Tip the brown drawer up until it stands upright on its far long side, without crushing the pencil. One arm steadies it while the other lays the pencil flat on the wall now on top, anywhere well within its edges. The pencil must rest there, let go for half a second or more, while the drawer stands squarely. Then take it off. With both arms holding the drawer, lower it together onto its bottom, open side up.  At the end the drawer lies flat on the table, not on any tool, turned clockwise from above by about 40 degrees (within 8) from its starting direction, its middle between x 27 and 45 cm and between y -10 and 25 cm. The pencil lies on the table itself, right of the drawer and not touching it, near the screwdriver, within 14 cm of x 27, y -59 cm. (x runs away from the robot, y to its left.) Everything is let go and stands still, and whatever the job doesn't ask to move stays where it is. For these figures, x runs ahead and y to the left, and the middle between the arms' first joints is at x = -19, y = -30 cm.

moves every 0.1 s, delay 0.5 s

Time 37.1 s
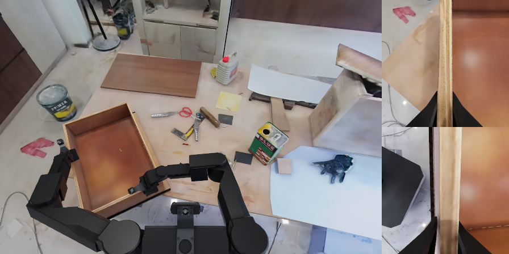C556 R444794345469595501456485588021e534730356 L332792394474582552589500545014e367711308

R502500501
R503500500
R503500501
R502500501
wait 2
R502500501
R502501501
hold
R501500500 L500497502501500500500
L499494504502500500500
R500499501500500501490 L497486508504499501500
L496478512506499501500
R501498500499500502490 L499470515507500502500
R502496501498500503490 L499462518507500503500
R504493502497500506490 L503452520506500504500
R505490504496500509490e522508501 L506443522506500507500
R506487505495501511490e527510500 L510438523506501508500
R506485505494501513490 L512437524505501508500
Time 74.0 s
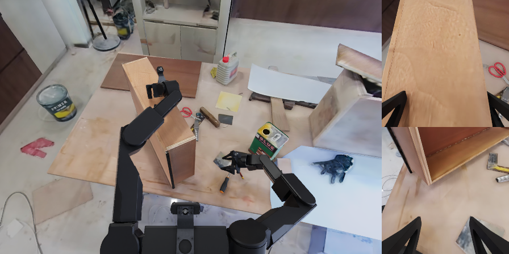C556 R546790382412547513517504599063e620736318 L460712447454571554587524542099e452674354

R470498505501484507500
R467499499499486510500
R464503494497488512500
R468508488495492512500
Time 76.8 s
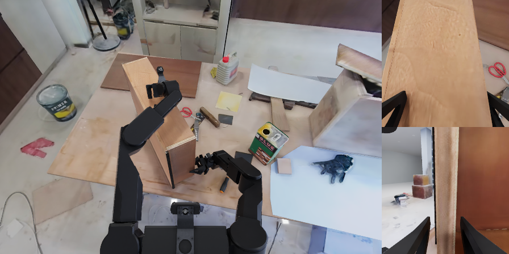C556 R500788373410477463462500592039e576748347 L460712447454571554587524542099e452674354

R499501499500500500476
R500500499500500500483
R500500500500500500483
R500500500500500500483
hold
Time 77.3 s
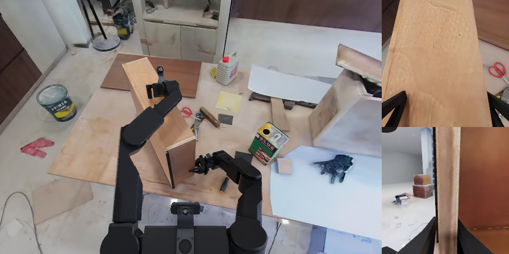C556 R500789372410477462461501592020e576748347 L460712447454571554587524542099e452674354

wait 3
R499501499501500499490 L500499500499500501493
R499501498501500498490 L499499500499499501493
R498501497501500496490 L496497498498499503485
R497501496502500495490 L496495497497500504489
R496500496502500495490 L496494496496500506481
R496500495502500495490 L496495497495500507487
R496500496503500495490 L496495496495500508482
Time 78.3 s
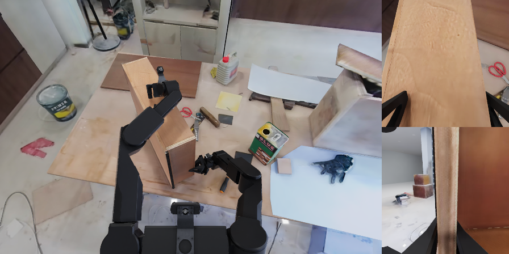C556 R500789372410478462461501592017e576747347 L460712447454571554587525542094e452674354

R497501496502500495490 L497494496495500509489
R497501496502500496490 L499494495495501509487
R497501496502500495490 L498495494495501509493
R496501496502500496490 L497495495494502509491
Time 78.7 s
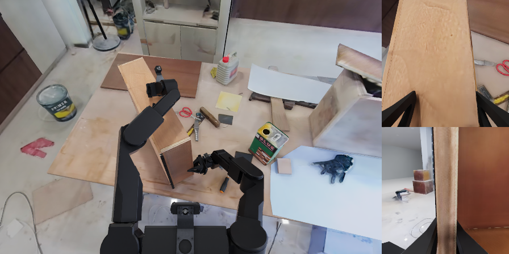C556 R498787371409484461461501592017e578747346 L456711445450572549585531542070e452673354

R497501496502500496490 L496496495494502508494
R497501496501501497490 L492497497495501508493e497502501
R498503496502500497490 L488497499494501508500e495504502
R498504496501501497490 L487501499494500506500
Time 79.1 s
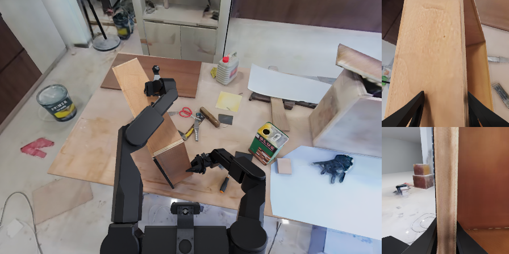C556 R496785370409491461460500592017e580746346 L450710443442570541580542542051e454672353

R499505497500501497490 L485499499495499506500
R501506498 L491500500497500505500
R501506499499501498490 L492500500498500504500
R502507499 L490501500497500504500e492505502
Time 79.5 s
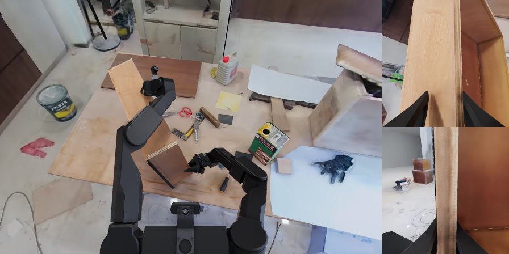C556 R494784369408497460460499592017e582746345 L444709442432565535573557537039e453672353

R502507499500502497490 L489501500497500504500e491504502
R503507500500502498490 L491503500498500501500
R505509500 L498501499
R505509501500502498490 L502501500498502502494
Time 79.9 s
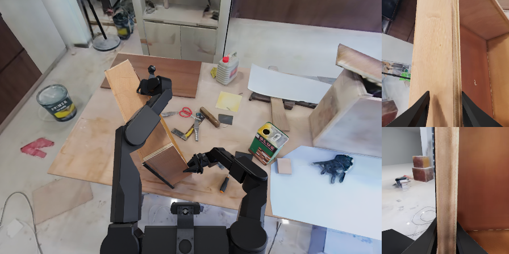C556 R493783368408499460460499592017e582746345 L440708441429563531570562535039e452673354

R505508501500502497490 L500501500497502502494
R505508501500503497490 L498500499498502502500
R506508501499503498490 L500499500499502501468
R507509502e504499499 L505499500499502501468
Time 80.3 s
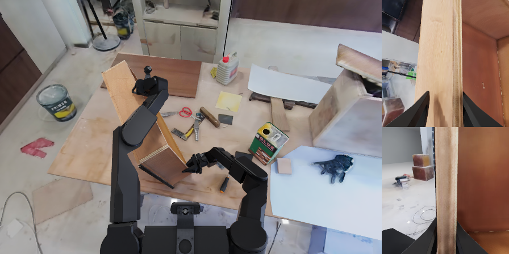C556 R491783368408500460460499592017e582746345 L434708441425560528566566535039e449674354

R509510502498503499490e504499499 L508498500500502501474
R509512502499502498490 L508498501500502501474
R509511502499502497490 L509499501500502500474
R509511503499502497490 L509499501
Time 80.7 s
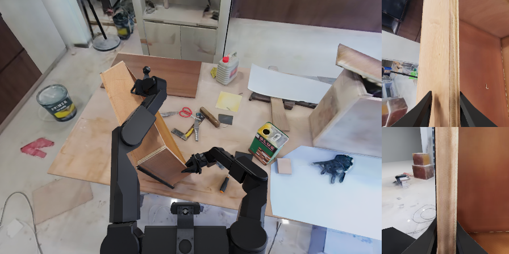C556 R490782367409502460460499591017e583745345 L432709441424559527565568533030e448674354

R509511502499502497490 L508498501
R509510503499502498490 L508498501
R509511502499502498490 L508499501
R509510503499502497490 L506498500
